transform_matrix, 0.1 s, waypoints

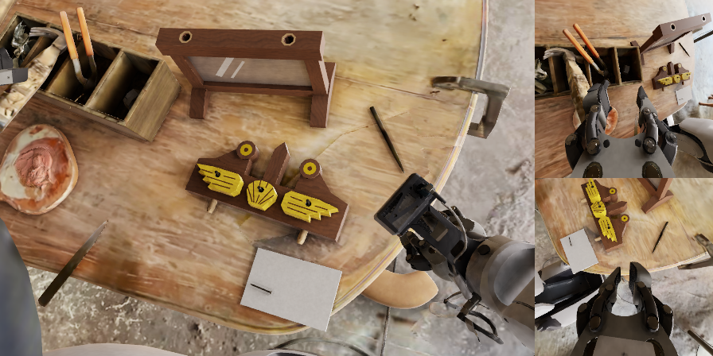R 357 -141 145, 36 69 -63, 88 -47 -1, 14. L 450 503 241, 57 -43 -69, -30 -90 32, 45. Camera 179 -161 851, 26 30 -92, 27 -94 -23
right matrix: 0.302 0.884 0.356 0.357 0.557 -0.467 0.687 -0.141 0.773 -0.009 -0.634 0.145; gripper: 0.014
left matrix: 0.764 -0.295 0.574 0.450 -0.022 -0.901 -0.434 0.503 0.645 0.319 -0.695 0.241; gripper: 0.045

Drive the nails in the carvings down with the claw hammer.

right matrix: 0.301 0.881 0.364 0.362 0.566 -0.472 0.675 -0.150 0.767 0.003 -0.641 0.147
left matrix: 0.847 -0.068 0.527 0.487 0.146 -0.924 -0.353 0.566 0.511 0.376 -0.773 0.222
